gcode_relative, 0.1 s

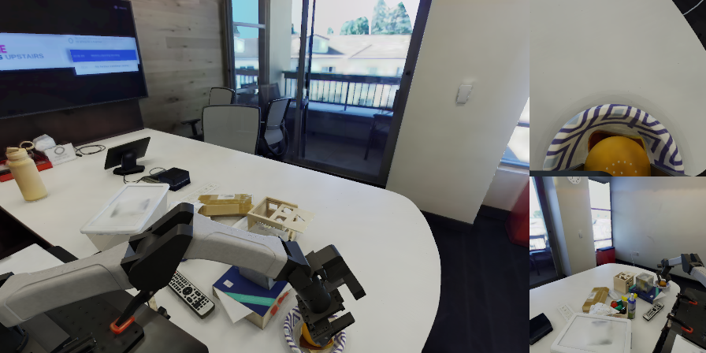R 395 -448 42, 31 -35 -88, -75 -66 0, 68. Camera -14 -529 654, 79 43 -44, 48 -88 0

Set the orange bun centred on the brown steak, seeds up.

G91 G1 X0.7 Y-0.5 Z0.7 A0.0 B0.0 C0.0 S74.0
